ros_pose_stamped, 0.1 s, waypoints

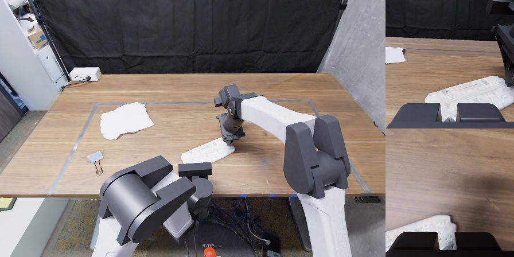R 484 -98 26, 40 5 -92, 15 -99 1, 0. L 385 32 13, 99 4 -11, 4 -100 3, 0. Camera -12 39 633, 69 0 -72, -1 -100 -1
right_pose: {position: {x: 0.4835, y: -0.0979, z: 0.0256}, orientation: {x: -0.976, y: -0.072, z: -0.204, w: 0.011}}
right_gripper: {position: 0.0002}
left_pose: {position: {x: 0.3849, y: 0.0325, z: 0.0132}, orientation: {x: -0.745, y: -0.027, z: -0.666, w: 0.002}}
left_gripper: {position: 0.0003}

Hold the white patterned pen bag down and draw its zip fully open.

right_pose: {position: {x: 0.4920, y: -0.1009, z: 0.0274}, orientation: {x: -0.975, y: -0.072, z: -0.208, w: 0.011}}
right_gripper: {position: 0.0020}
left_pose: {position: {x: 0.3813, y: 0.0385, z: -0.0009}, orientation: {x: -0.754, y: -0.017, z: -0.656, w: 0.009}}
left_gripper: {position: 0.0020}
